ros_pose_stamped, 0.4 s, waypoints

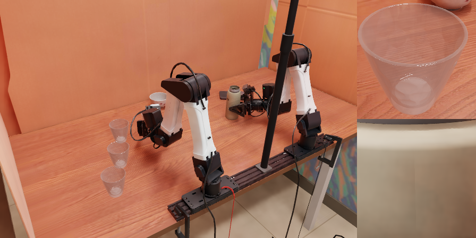R 376 -173 72, 75 65 -15, 65 -76 -2, 91. L 412 250 86, 89 -35 -29, -36 -93 1, 91. Camera -588 741 782, 73 -45 -52, -53 -85 0
right_pose: {position: {x: 0.3755, y: -0.1729, z: 0.0722}, orientation: {x: -0.712, y: -0.260, z: -0.609, w: 0.233}}
right_gripper: {position: 0.0906}
left_pose: {position: {x: 0.4116, y: 0.2504, z: 0.0857}, orientation: {x: 0.791, y: -0.145, z: 0.583, w: 0.113}}
left_gripper: {position: 0.0910}

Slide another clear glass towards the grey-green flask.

right_pose: {position: {x: 0.3754, y: -0.1728, z: 0.0722}, orientation: {x: -0.712, y: -0.260, z: -0.609, w: 0.233}}
right_gripper: {position: 0.0908}
left_pose: {position: {x: 0.4131, y: 0.2538, z: 0.0797}, orientation: {x: 0.795, y: -0.143, z: 0.579, w: 0.107}}
left_gripper: {position: 0.0912}
